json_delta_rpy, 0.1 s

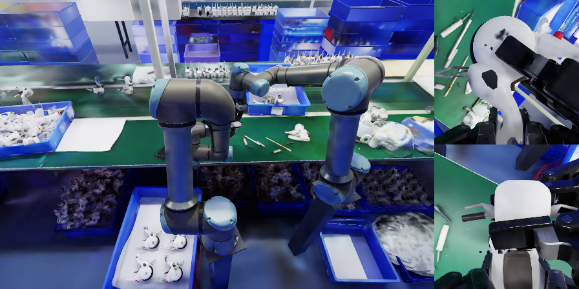R 478 57 171, -7 19 -98, -7 98 19, 50. L 425 37 214, 20 -94 -27, 65 -8 76, 27. Camera -342 450 927, 66 -26 -71, -37 -93 0

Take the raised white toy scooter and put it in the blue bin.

{"right": {"grip": 0.19}, "left": {"grip": 0.00}}
